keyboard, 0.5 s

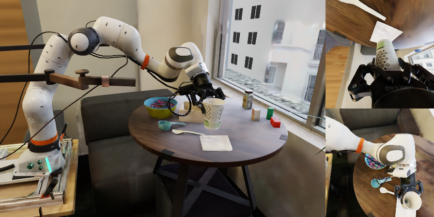R 210 415 992, 27 65 -71, 94 0 35, 79. Camera 548, 0 38 93, 100 0 0

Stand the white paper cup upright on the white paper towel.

> d4 f37 s12 e3 x1
